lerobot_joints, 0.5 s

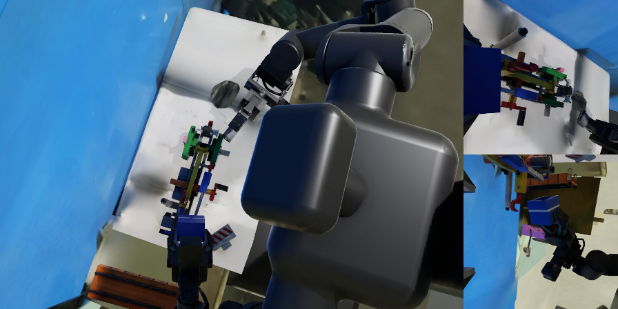R joints 26 -44 12 -101 95 -40 -59, 208 -134 159, 29 94 19, -17 -15 97, 76. L joints 43 26 1 -146 -25 27 -62, 217 131 147, 28 -65 -71, -95 -31 -10, 64. Camera 124 99 1150, 6 -18 -98, -95 -32 0
{"right_j1.pos": 25.7, "right_j2.pos": -44.2, "right_j3.pos": 11.8, "right_j4.pos": -100.9, "right_j5.pos": 94.8, "right_j6.pos": -39.8, "right_j7.pos": -58.6, "right_grip.pos": 72, "left_j1.pos": 43.0, "left_j2.pos": 25.6, "left_j3.pos": 0.8, "left_j4.pos": -146.0, "left_j5.pos": -25.4, "left_j6.pos": 26.9, "left_j7.pos": -62.3, "left_grip.pos": 60}

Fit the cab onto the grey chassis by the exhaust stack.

{"right_j1.pos": 25.7, "right_j2.pos": -44.2, "right_j3.pos": 11.8, "right_j4.pos": -100.9, "right_j5.pos": 94.8, "right_j6.pos": -39.8, "right_j7.pos": -58.6, "right_grip.pos": 72, "left_j1.pos": 29.9, "left_j2.pos": 30.8, "left_j3.pos": 2.7, "left_j4.pos": -133.0, "left_j5.pos": -14.2, "left_j6.pos": 19.7, "left_j7.pos": -72.4, "left_grip.pos": 22}
